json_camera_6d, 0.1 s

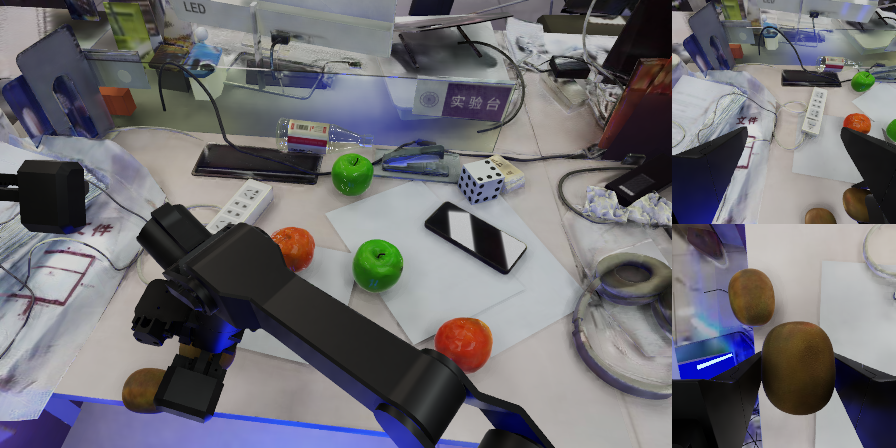R -165 163 548, -36 54 76, 19 -75 63, 50. L -310 -40 446, 8 -17 98, 99 7 -7, 86. Camera 600, 0 -66 -75
{"right": {"position": [-0.165, 0.163, 0.548], "rotation": [-0.914, -0.370, -0.169, 0.189, -0.753, 0.630], "gripper": 0.050}, "left": {"position": [-0.310, -0.040, 0.446], "rotation": [0.059, -0.983, -0.176, 0.995, 0.073, -0.072], "gripper": 0.086}}

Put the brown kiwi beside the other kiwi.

{"right": {"position": [-0.168, 0.164, 0.547], "rotation": [-0.914, -0.368, -0.172, 0.185, -0.755, 0.629], "gripper": 0.008}, "left": {"position": [-0.310, -0.040, 0.446], "rotation": [0.059, -0.983, -0.176, 0.995, 0.073, -0.072], "gripper": 0.086}}
